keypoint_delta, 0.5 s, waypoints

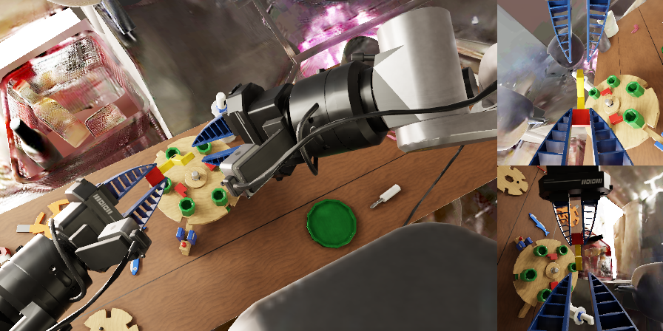R -56 524 228, -78 63 4, -48 -63 60, 21. L -135 564 202, 56 27 78, 51 62 -59, 22. Camera 878, 0 93 36, 100 0 0

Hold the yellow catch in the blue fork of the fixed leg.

R500500500502503496498497502 L526567377442452553449495518
